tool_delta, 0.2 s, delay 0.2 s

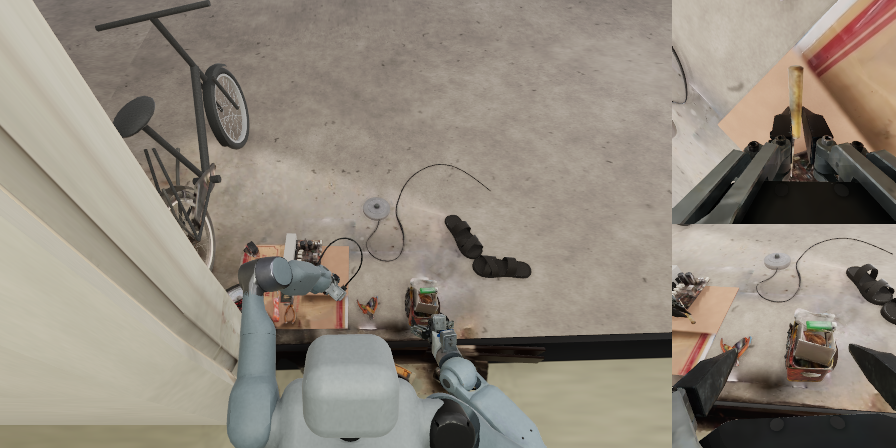R 294 1265 484, -9 57 82, 99 -1 11, 101. L -33 1458 690, 19 92 34, -65 38 -66, 11. Camera 1548, -2 82 57, 100 2 0

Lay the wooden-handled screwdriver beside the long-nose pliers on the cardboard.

R500500500 L484572476487510554489
